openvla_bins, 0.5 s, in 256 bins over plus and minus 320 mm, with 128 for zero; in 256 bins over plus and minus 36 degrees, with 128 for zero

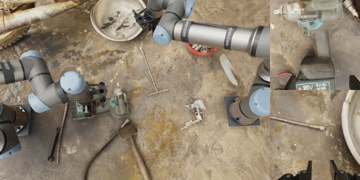R 91 -311 1131, 0 29 96, -52 -82 24, 34. L -212 61 1006, -1 29 96, 12 95 -29, 87. Camera 1150, 1 -29 -96

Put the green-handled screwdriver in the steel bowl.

128 128 128 128 128 128 98 128 128 128 128 128 128 255
